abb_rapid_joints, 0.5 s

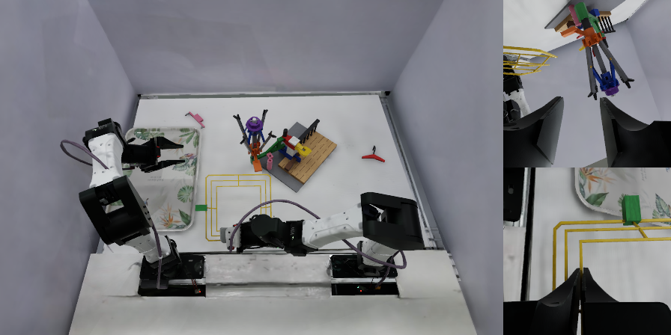R joints 81 95 38 33 4 -29, 93 124 99, 20 89 -40, 89 1 45, 3. L joints 25 90 74 -73 50 -61, 301 278 222, 33 -70 -63, 92 9 37, 41. Camera -173 54 959, 50 0 -87, -1 -100 0
T_ROB_R: MoveAbsJ [81.2,94.8,38.4,33.0,3.8,-28.5], vmax, fine, tool0;
T_ROB_R: g_MoveTo 2.9;
T_ROB_L: MoveAbsJ [24.7,90.1,74.4,-73.1,50.4,-61.4], vmax, fine, tool0;
T_ROB_L: g_MoveTo 40.7;

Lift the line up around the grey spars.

T_ROB_R: MoveAbsJ [87.1,91.3,38.9,24.5,22.8,-47.2], vmax, fine, tool0;
T_ROB_R: g_MoveTo 0.0;
T_ROB_L: g_MoveTo 40.3;
